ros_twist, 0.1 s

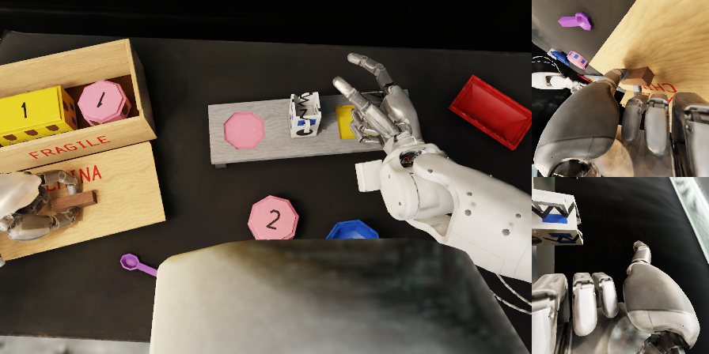R 538 -62 165, 43 90 12, -74 27 62, 95, tips -68 -36 200, -71 -149 200, -28 -75 100, -8 -78 93, 10 -86 82. L 334 374 62, 15 -47 -87, 95 31 -1, 17, tips -44 83 193, -44 110 194, -26 77 97, -6 79 93, 13 86 84. Camera 175 37 783, 30 2 -96, 6 -100 0

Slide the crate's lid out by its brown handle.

right_twist: {linear: {x: 0.000, y: 0.000, z: 0.000}, angular: {x: 0.00, y: 0.00, z: 0.00}}
right_gripper: {position: 0.095}
right_thumb: {thumb_x: 0.000, thumb_y: 0.000, thumb_z: 0.000}
right_index: {index_x: 0.000, index_y: 0.000, index_z: 0.000}
right_middle: {middle_x: 0.000, middle_y: 0.000, middle_z: 0.000}
right_ring: {ring_x: 0.000, ring_y: 0.000, ring_z: 0.000}
right_little: {little_x: 0.000, little_y: 0.000, little_z: 0.000}
left_twist: {linear: {x: -0.014, y: -0.007, z: -0.076}, angular: {x: 0.00, y: 0.00, z: 0.00}}
left_gripper: {position: 0.000}
left_thumb: {thumb_x: 0.000, thumb_y: 0.000, thumb_z: 0.000}
left_index: {index_x: 0.000, index_y: 0.000, index_z: 0.000}
left_middle: {middle_x: 0.000, middle_y: 0.000, middle_z: 0.000}
left_ring: {ring_x: 0.000, ring_y: 0.000, ring_z: 0.000}
left_little: {little_x: 0.000, little_y: 0.000, little_z: 0.000}
